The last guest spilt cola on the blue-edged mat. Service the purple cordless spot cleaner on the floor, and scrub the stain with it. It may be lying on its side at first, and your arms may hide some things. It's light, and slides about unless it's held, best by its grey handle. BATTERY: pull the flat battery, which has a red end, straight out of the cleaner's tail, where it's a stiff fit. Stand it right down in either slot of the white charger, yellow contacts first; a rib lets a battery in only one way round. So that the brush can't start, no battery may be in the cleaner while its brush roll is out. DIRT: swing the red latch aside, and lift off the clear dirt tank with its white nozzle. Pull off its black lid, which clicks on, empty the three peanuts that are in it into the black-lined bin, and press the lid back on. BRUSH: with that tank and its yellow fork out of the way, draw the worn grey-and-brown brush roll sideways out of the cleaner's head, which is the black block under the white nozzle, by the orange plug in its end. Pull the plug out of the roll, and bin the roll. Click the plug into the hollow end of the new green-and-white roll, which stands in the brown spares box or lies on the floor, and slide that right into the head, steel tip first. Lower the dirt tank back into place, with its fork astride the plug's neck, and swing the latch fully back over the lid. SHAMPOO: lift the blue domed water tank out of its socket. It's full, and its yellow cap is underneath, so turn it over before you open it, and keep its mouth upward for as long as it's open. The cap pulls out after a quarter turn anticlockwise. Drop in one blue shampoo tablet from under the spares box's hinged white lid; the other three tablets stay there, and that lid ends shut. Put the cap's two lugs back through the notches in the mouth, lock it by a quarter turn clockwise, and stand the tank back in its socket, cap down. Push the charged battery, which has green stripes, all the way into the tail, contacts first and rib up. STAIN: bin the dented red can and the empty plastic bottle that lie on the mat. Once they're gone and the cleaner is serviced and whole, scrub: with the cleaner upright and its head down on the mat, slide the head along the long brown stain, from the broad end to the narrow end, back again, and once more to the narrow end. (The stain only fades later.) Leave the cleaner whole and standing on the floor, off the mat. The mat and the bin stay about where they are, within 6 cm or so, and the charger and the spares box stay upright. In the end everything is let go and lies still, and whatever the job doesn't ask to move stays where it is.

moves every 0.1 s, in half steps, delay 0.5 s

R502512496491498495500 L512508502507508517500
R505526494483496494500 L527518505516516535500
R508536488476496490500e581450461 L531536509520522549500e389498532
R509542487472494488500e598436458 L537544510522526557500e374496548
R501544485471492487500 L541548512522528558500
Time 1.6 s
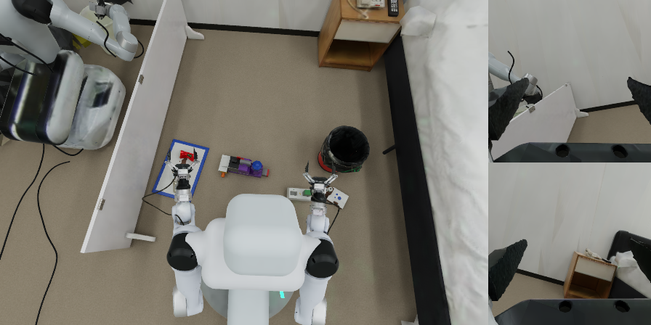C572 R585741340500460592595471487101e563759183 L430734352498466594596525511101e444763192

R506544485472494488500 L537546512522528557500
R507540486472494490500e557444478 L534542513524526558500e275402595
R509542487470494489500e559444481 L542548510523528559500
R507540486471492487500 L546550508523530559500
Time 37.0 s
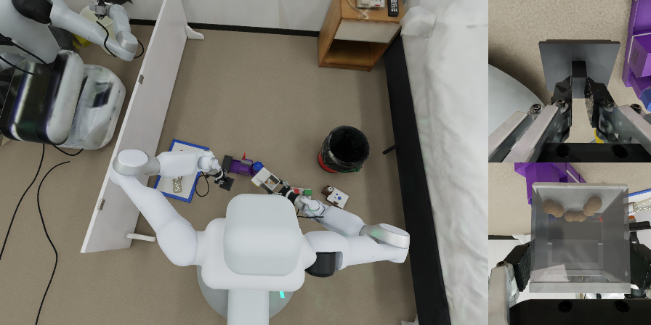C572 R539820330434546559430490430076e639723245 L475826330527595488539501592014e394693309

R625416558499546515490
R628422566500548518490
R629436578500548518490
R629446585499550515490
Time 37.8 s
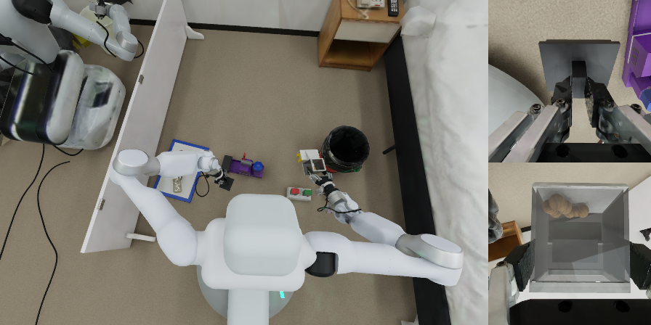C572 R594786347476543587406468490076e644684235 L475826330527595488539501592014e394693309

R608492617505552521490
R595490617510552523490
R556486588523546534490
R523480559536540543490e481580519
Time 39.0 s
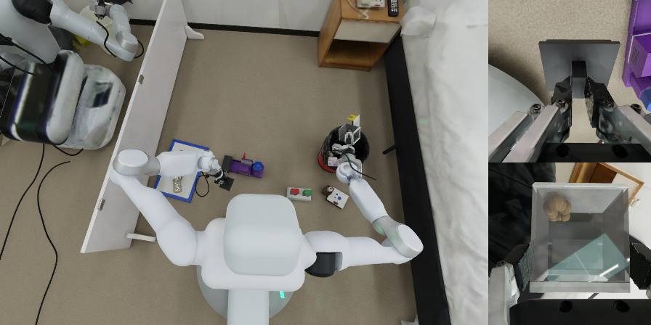C572 R644783391534535587475414545076e639723244 L475826330527595488539501592014e394693309

R522492493548514554490
R520494492548510554490
R524496488549508553490
R525498486549506553490
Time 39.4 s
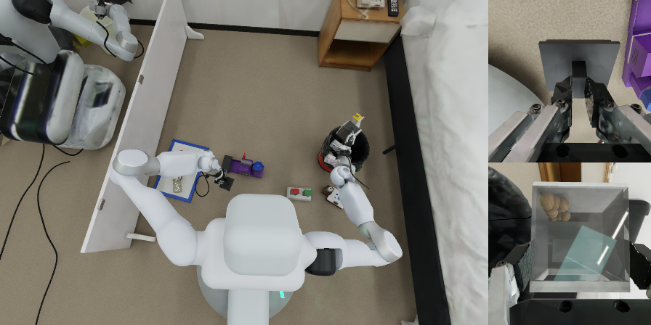C572 R643782394536519591516402514076e631740240 L475826330527595488539501592014e394693309

R526498484547502553490
R527494482547498553490
R527482482548496552490
R525478482548494552490
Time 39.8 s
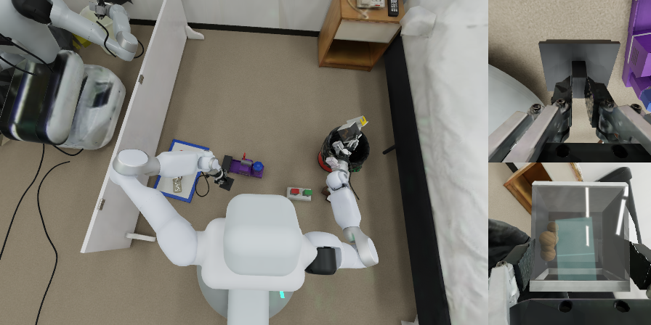C572 R645782393537502593554418480076e617756236 L475826330527595488539501592014e394693309

R522478484541494543490
R520480488532494534490
R512484495516496517490
R506490501e482510504
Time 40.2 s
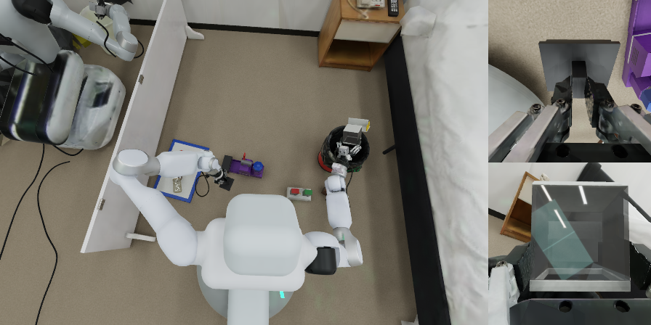C572 R649781390538485591580456459076e607765236 L475826330527595488539501592014e394693309

R501492503e484510505
R504494502
R504492502
R502492501
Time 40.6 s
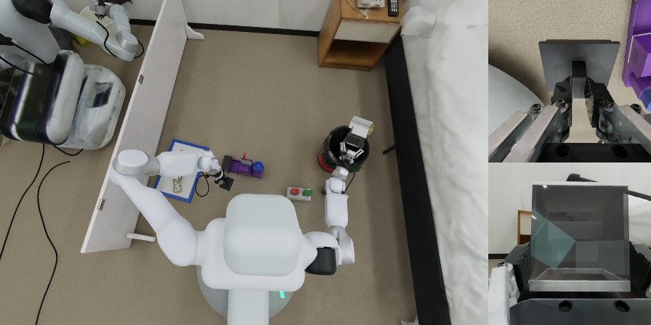C572 R652779386540473588590492457076e602768238 L475826330527595488539501592014e394693309

R501492503
R501492503
R501492503
R501492503
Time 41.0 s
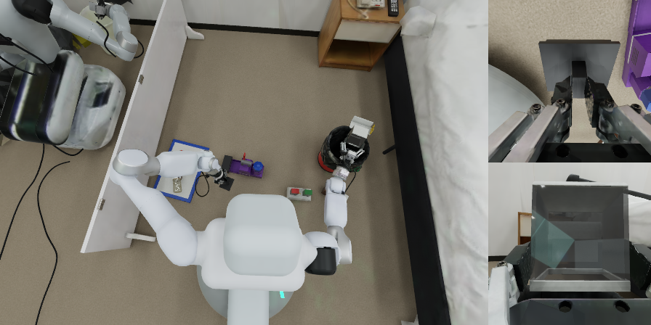C572 R652778386540473588590493457076e600769238 L475826330527595488539501592014e394693309

R501492503
R499492502
R497494501
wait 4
R495508506488504485490
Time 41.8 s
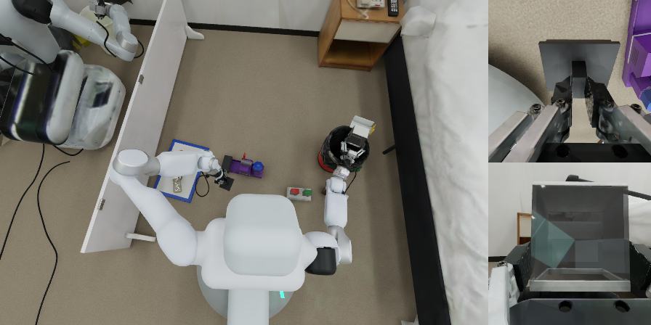C572 R653778386540472587590493457076e600769238 L475826330527595488539501592014e394693309

R490516511474510471490
R485518515464510461490
R480516517458510456490
R481506515458508451490 Le512484511
R478500516458504451490 Le514482512
R482496513456502450490
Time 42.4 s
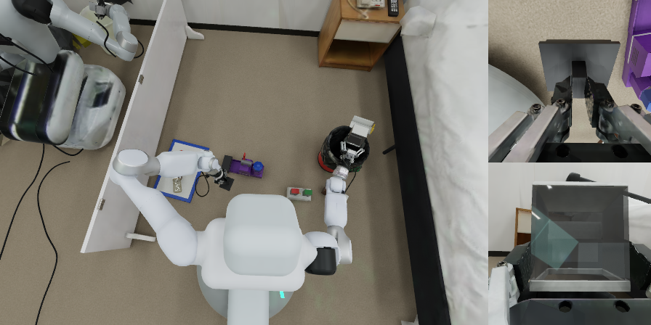C572 R652779387540475588588484455076e601769238 L475826330527595488539501592014e394693309

R482490513456500450490
R483490511456496450490
R482492509458494451490
R486490506459492449490e555446506 Le510490507
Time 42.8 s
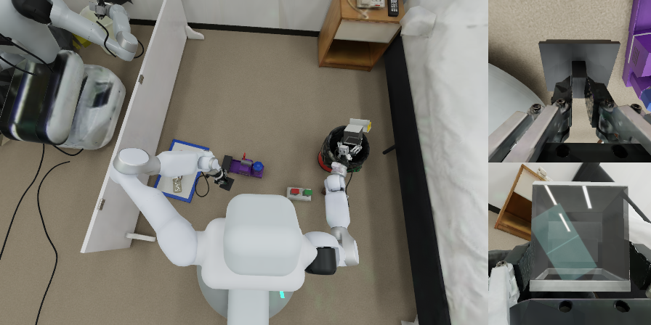C572 R649783390541490591572443461076e606765236 L475826330528595487538501592014e395692310

R486492506457488448490 Le512488508
R480488492463484449490
R473484479470480449490
R439486444488470453490e540432453
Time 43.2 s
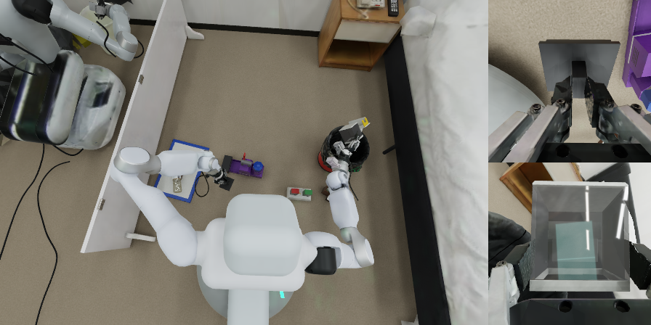C572 R647783392540506591545412486076e617756236 L475826330527595488539501592014e396691311

R416488414503460459490e530434425
R403498400506458463490
R406498404507460461490
R397500411508458459490
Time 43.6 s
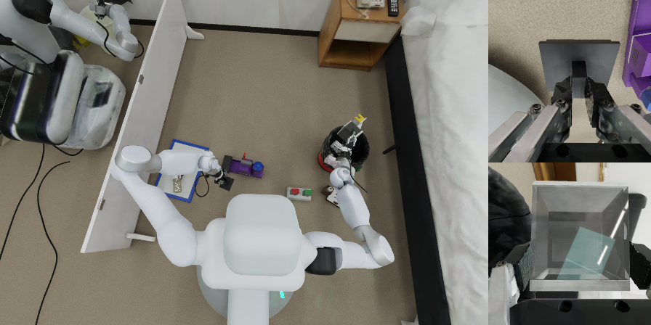C572 R644781392536518591509402516076e629743236 L475826330527595488539501592014e397689312

R397508413507458461490 Le508490506
R392516417507458461490e507464479 Le510490507
R390522421507458461490e502480479
R394526427508462463490
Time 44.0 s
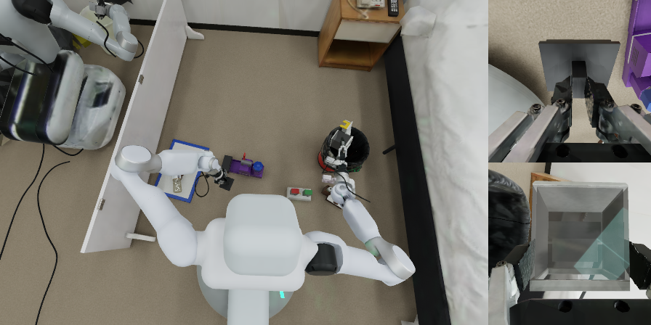C572 R627778376514508599474404512076e636728225 L475826330527595488539501592014e397689312

R392528435509462462490
R387538439508460463490
R388544447508462463490e487532482
R393552454509464464490e477552475
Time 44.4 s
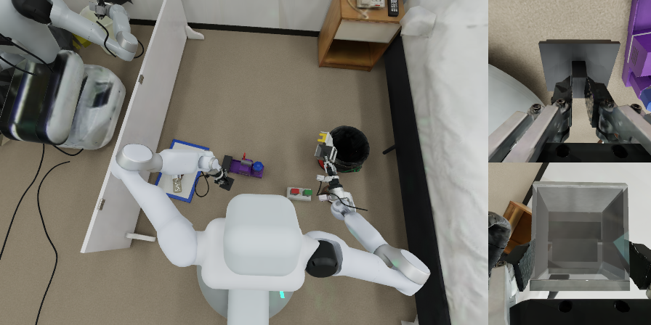C572 R603778359484502599445417493076e639717222 L475826330528595488539501592014e399688313

R398558458509466466490
R400566466509466466490
R398570470509466469490e470566500
R400578475508468471490e463576501
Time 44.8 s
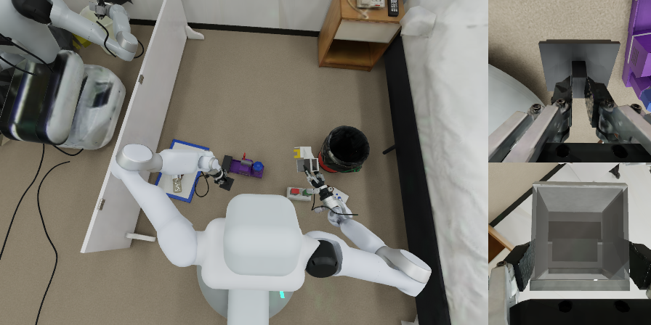C572 R579785345456505589430436469076e639716222 L475826330527595488539501592014e399688313

R405582483508470472490
R408588486508472472490
R409592489507472474490
R410596492506472476490
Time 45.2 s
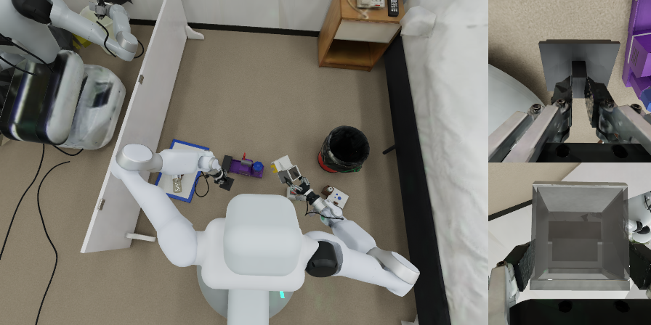C572 R556798336435515575428458445076e635727220 L475826330527595488539501592014e399688313

R413600493506474476490
R416604497506474476490
R418608498506474476490
R423610501505476478490 L530508498e524504519
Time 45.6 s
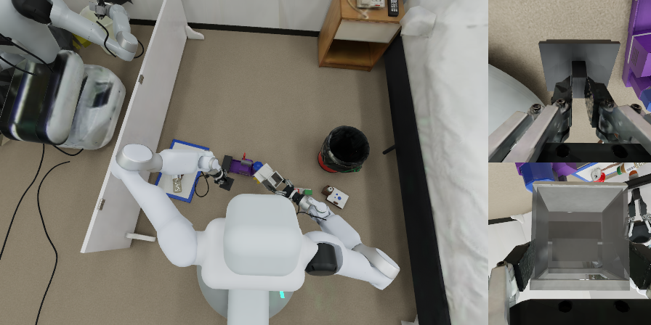C572 R535816331424527559435477427076e628742223 L475826330527595488539501592014e399688313

R426612500504478479490e451542590 L563514496e542516533
R450592501501484485490e468522583 L590520492
R474572498502490492490 L598524492
R495552502 L606524492
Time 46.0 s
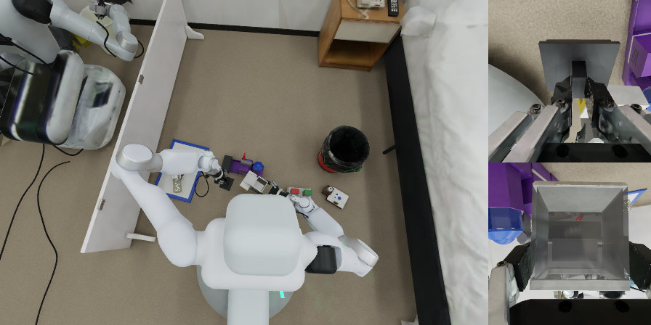C572 R517838329420539545448492415076e618755233 L475826330527595488539501592014e399688313

R499544497e491502536 L604526495
R501526498e504492540 L571530498
R501516498 L536532500
R504510497 L506530505
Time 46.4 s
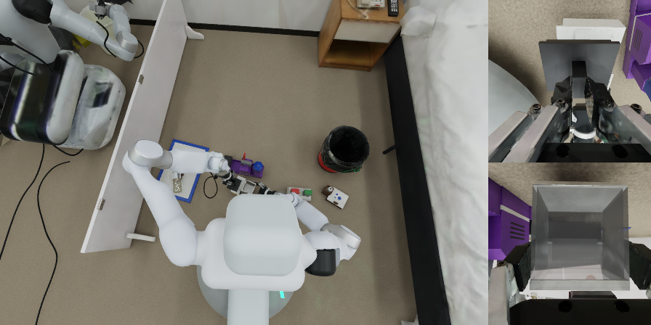C572 R505857329420548535460500408076e609763247 L489829329527595488539501592014e408692319

R505510496 L503520504
R505510496e510488523 L498510504
R505510496e510488523 L499504502
R505510494
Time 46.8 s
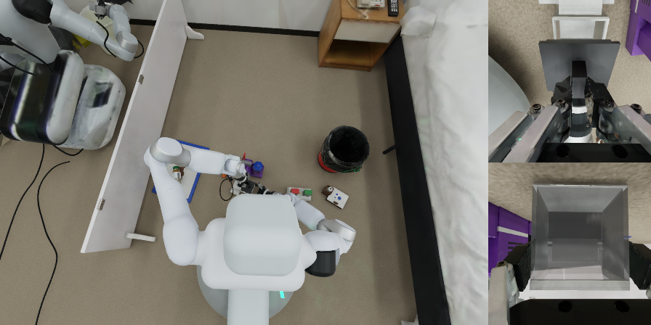C572 R504863329420548535460500408076e606764253 L506835327528595487539501592014e420700326

R507510495
R507510495
R507510495
R507510495
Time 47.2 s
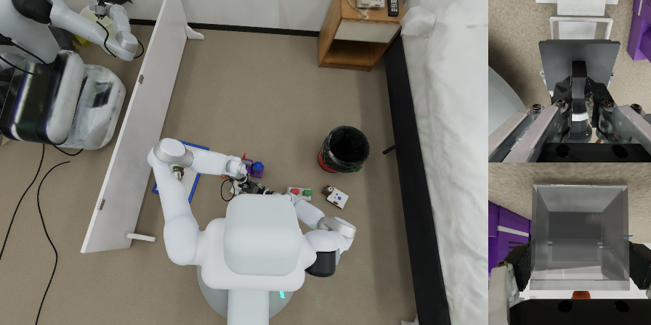C572 R503863330419548535460500408076e607764255 L507838327528595488539501592014e422703326

R507510495
R505508494
R505508496
R505508496
R505508496
R505508496
R505508496
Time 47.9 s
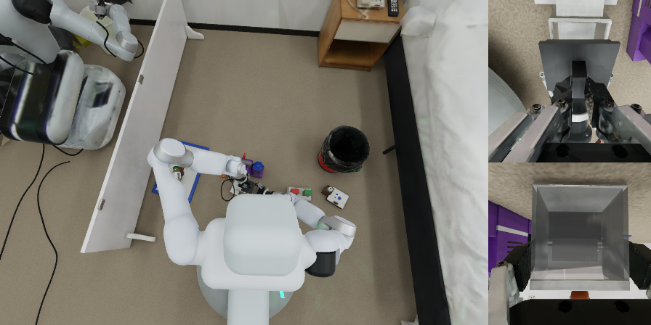C572 R503863330419547535461501408076e607763256 L507838328527595488539501592014e422703326

R505508496
R505508496
R505508496
R505508496
R505508496 L498504504504500502490
R505508496 L495506506
R505508496 L495514502
R505508496 L497522501
R505508496 L499528502
R505508496 L499530502
R505508496 L497520501
R505508496 L497514501
R505508496 L499514502
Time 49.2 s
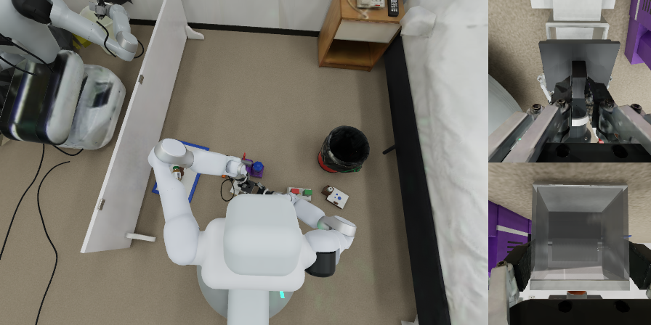C572 R503863330419547535461501408076e607763257 L506840328527596489539500592014e423704326

R505508496 L500514500
R505508496 L500510500
R505508496 L500510500
R505508496 L500512500
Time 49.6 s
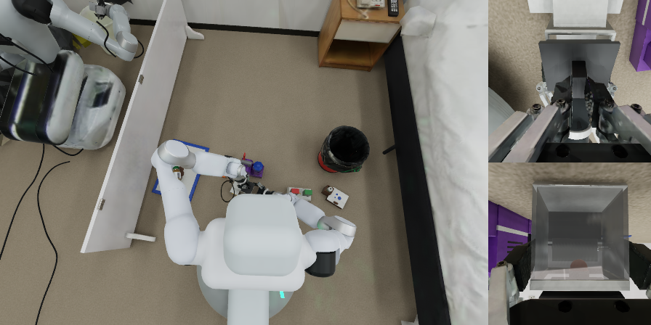C572 R503863330419547535461501408076e607763257 L506845328527596489539500592014e424707326

R505508496 L500516500
R505508496 L500520500
R505508496 L500514500
R505508496 L500512500
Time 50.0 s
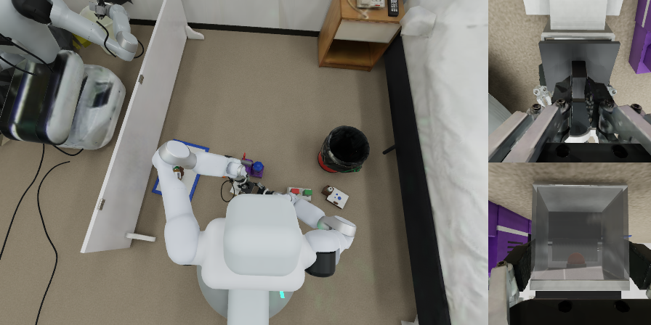C572 R503863330419547535460500408076e607763257 L506846329527596489539500592014e425708326

R505508496 L500512500
R505508496 L500514500
R505508496 L500512500
R505506496 L500512500
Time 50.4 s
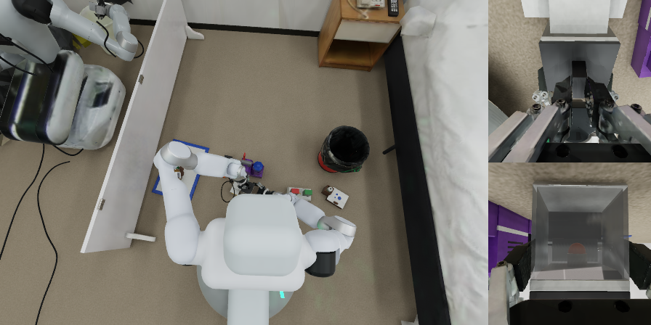C572 R503863330419547535460500408076e607763257 L506849329527596489539500592014e426710326

R505506496 L500512500
R505508496 L500512500
R505508496 L500512500
R505506496 L500512500
R505508496 L500512500
R505508496 L500512500
R505506496 L500512500
R505508496 L500512500
R505508496 L500512500
R505506496 L500512500
R505506496 L500512500
R505508496 L500508500
R505508496 L500502500
R503504499e508488524 L500504500502498501523
R501502503e507486531 L500504500502498501523
R500504500501500498525 L499502497500500500519
R502504501500500500526 L498500499500500500506
R500502500500500500522
R495494502501500503508
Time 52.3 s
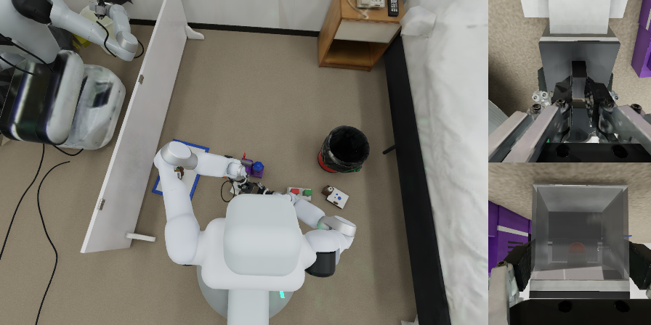C572 R503863330419547535460500408076e607763257 L506849329527596489539500592015e426710326

R492490503
R492490503
R492492503
R492492503
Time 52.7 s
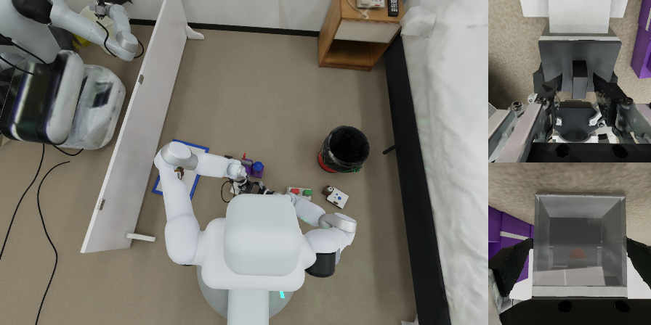C572 R505865330420549535460501408096e608761260 L506850329527596489538499592035e426711326

R492490503
R490490502
R490490502 L494476503
R492490503 L487454504
R510478494 L482450509482486491500
R530468486e541466508 L482460504464472483500
R551460479e557450503 L476484519453458478500
R557456473 L481502519447452472500
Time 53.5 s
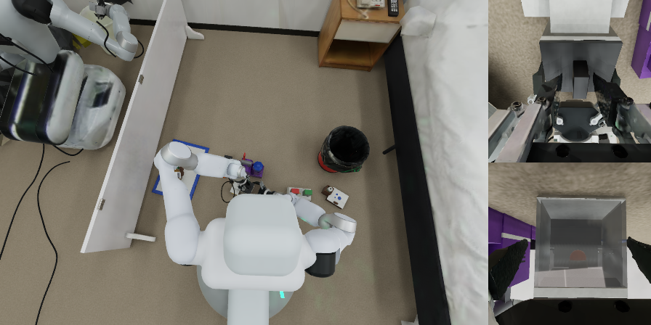C572 R505865330420549535460501408100e609761260 L506849328527596489538499592035e425710326

R551428497496494487500 L473514522446448474500
R544408520489490469500 L471514526446448474500
R506378571492490471460 L475514527448448473500
R474376594494490477460 L471516526448446473500
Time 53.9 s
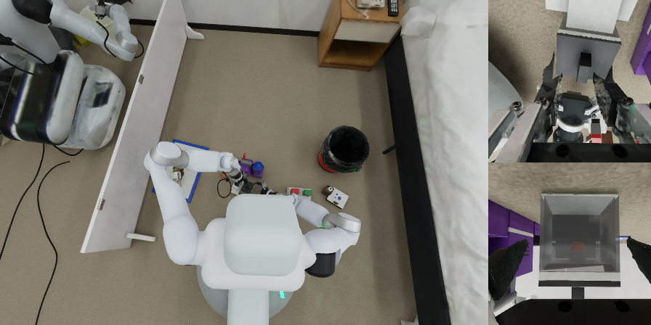C572 R510862328420549535460500408100e614757260 L503840329537590476526514595035e417708323

R457386609496490478460 L470516523448446473507
R456396615496490478473 L468518522448446473507
R447410616495488475485 L473518522448446473505
R444424622494490472493 L471518521450446474500
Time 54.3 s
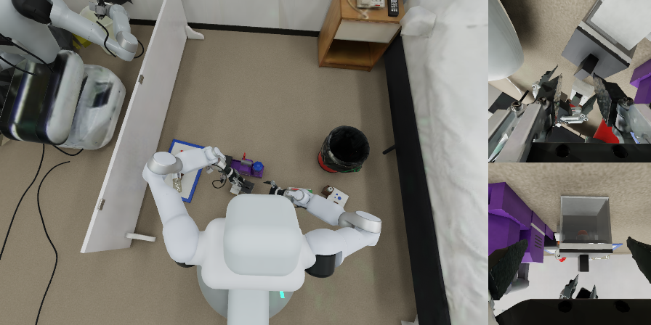C572 R523851328428564528463500407095e625743262 L499841330565565461500551586035e411722316

R449464595494490472500e419464631 L469518520449444476500
R458500564493492474500e419458613 L470516518449444476500
R484512528496494482500 L474514516449444476500
R496502512 L475512514449444476500
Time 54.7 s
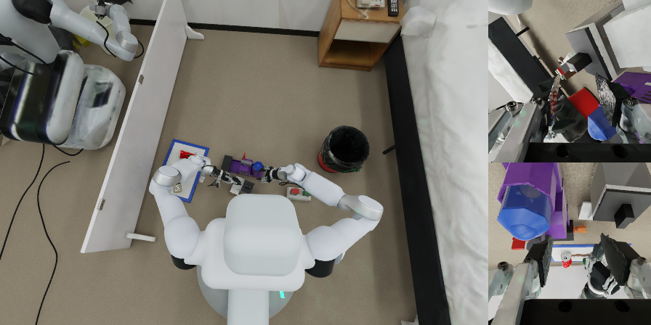C572 R517832348441578519470500405048e623737278 L495842333589535472486582556041e412741306

L474510511448444478500
Re502482510 L477510510448444478500e446514413
Re501478512 L482504509449444476500e445506411
L483500511449442476500
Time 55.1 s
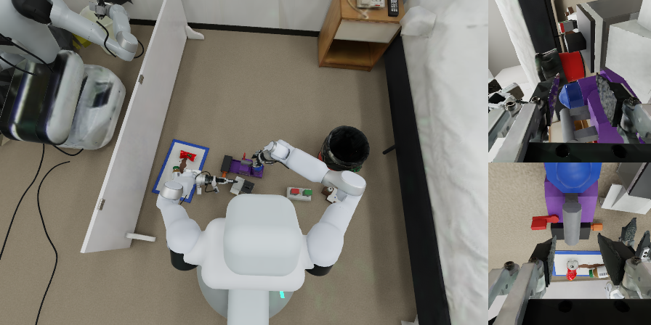C572 R508827364455589511476500403044e609732300 L489845337599511502489598515042e414755292

L485500508448444478500
R497498501 L487498507448444478500
R497496501 L487500507447444480500
R497498501e499482511 L487500507447444481500
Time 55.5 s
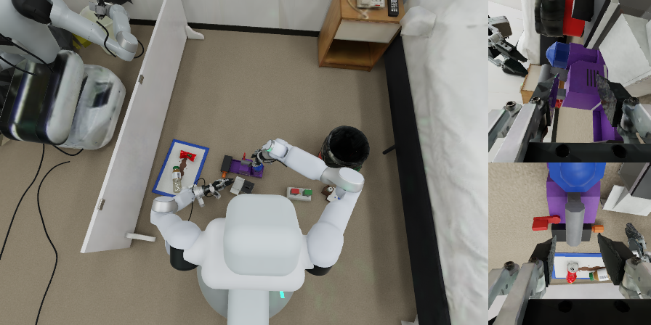C572 R508827364457590510476500403044e607730303 L483848341591505541505597475042e406760277

Re500478513 L489498508447446481500
L491496509447448481500
L488498510444448482500
R496498500 L488498510444448482500e493498474
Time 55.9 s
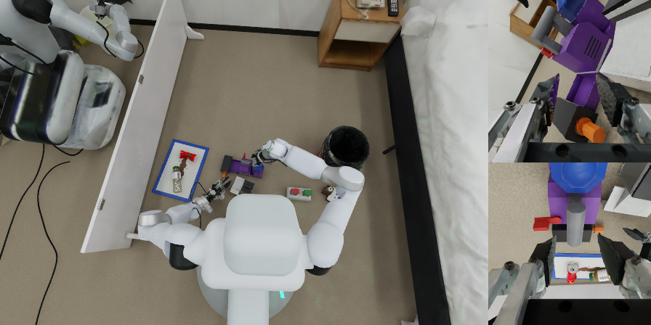C572 R508827364457590511477500403044e607728304 L476851343567517572535579449042e396757262

R496498500 L490498511444450482500e504506479
Re499482511 L489498512444450482500
Re499478511 L488496514442452481500
L486498518442454481500
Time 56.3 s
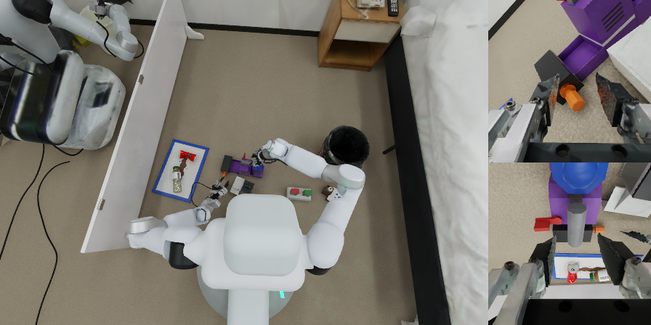C572 R509827364457590511476500403044e607725305 L471854345537544582565550443042e390753255

L487496520455464486500
L489496517469472491500
L490502506484486496500
Re499488506 L496500507e497494519
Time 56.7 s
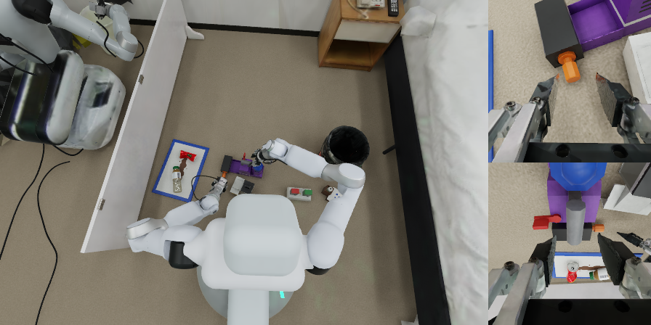C572 R508827364456589511476500403044e607724306 L466857345516575564588518457042e391754253

Re499488506 Le494492515
L495502502
hold
hold
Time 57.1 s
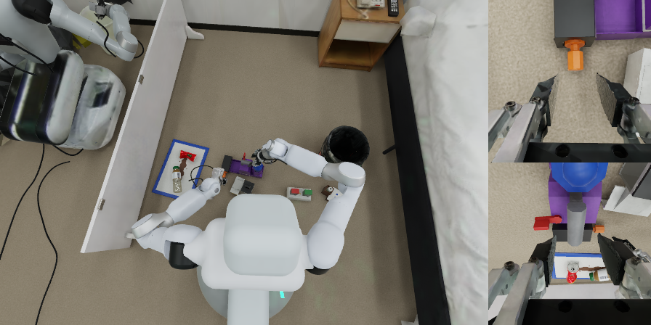C572 R508827364457590511477500403044e606723307 L464857347510590542597500476042e395758256

hold
R493518501 L500518509499498502500
R486536502 L502536514
R482552500501500503500 L506548519500496500500
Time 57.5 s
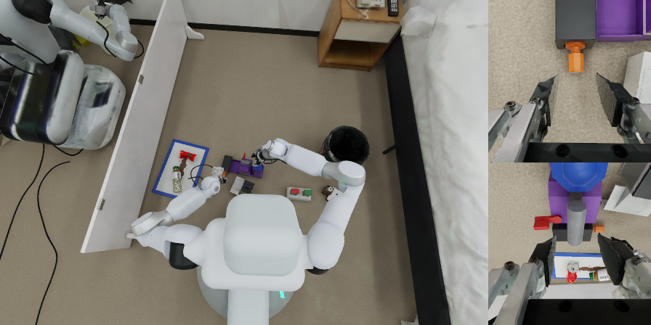C572 R508827364457590511477500403044e606722307 L464857347511590542597499477042e395758258

R484556501 L502554519e521508538
R488550501e472516510 L502546517e515500541
R487538503e473510513 L498536517
R495526504 L503526513
R497520505 L503520508
R500514500498500499460 L500510504501500503460
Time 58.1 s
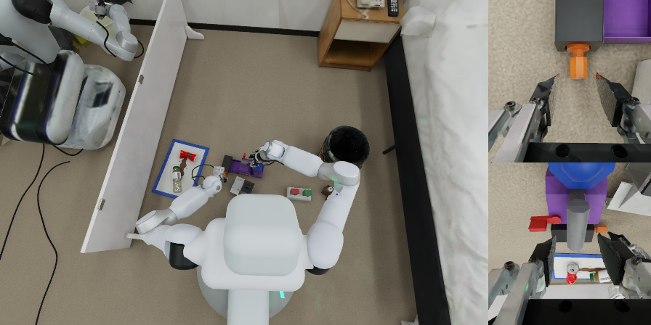C572 R504833365455589511477501403044e602725308 L465864350510590542598499479042e399760261

R500506500500500500460 L502502501501500503460e500494513
R503502499500500500467 L504500502500500500470e495492513
R503502499500500500477 L501498503500500500479
R502502501501500498476 L502498501501500498479
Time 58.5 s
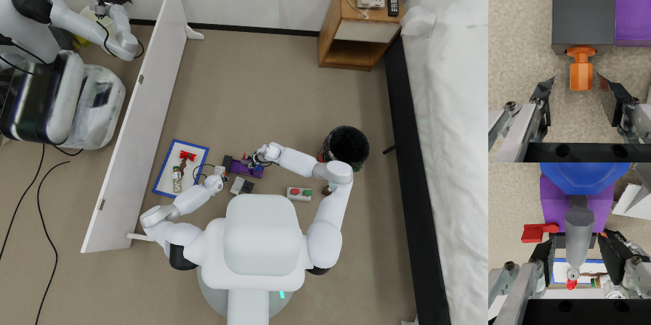C572 R502840366455589511477501403044e598727310 L465871353509590542598500479042e401760266

R502502501501500498476 L502498501501500498479
hold
hold
hold
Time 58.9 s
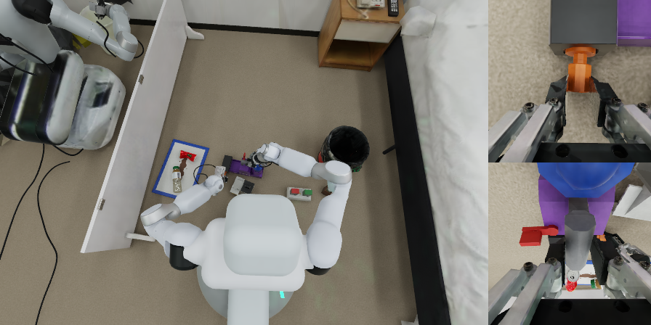C572 R502841366455589511477500403024e597728310 L465872353508591542598501479022e401760268

hold
hold
hold
hold
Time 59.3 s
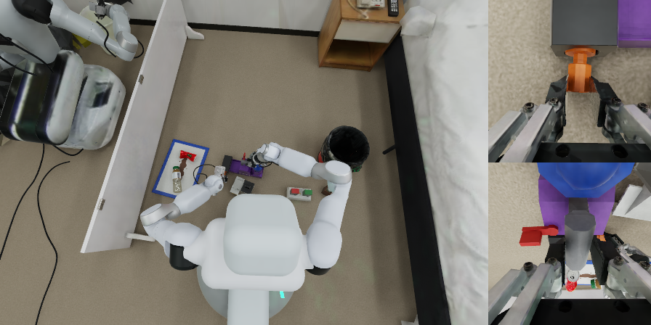C572 R502841366455589511477501403024e597728310 L465871353509590542598500479022e401760268

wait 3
L499500493
L497498487
L494498477
L494498468
L488500444e473482482
L487498426e466478471
L485500416
L488500415
L485492420
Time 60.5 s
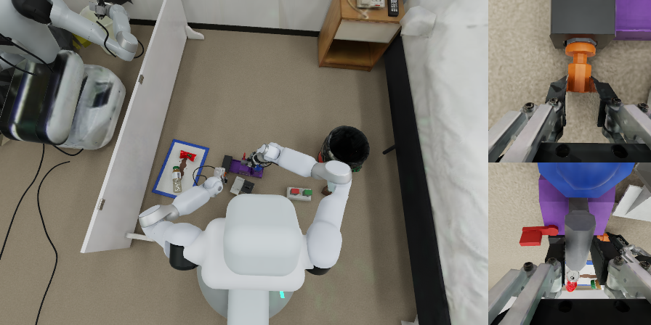C572 R502841366455589511477501403024e597728310 L465871350509590542598500479022e399759266

L486484423
L493468452
L499454475
L502466496
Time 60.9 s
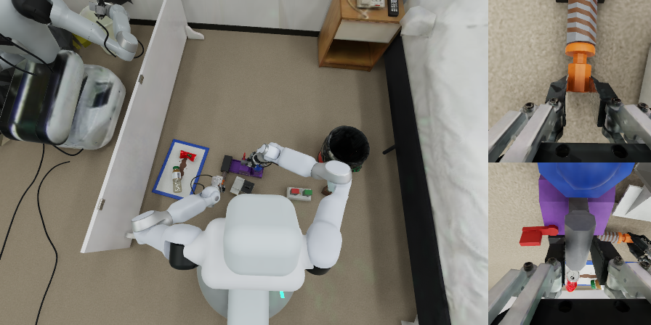C572 R502841366455589511477501403024e597728310 L461871336509590542598500480022e393755259

L502488501e500500491
L499502497e505506491
hold
hold
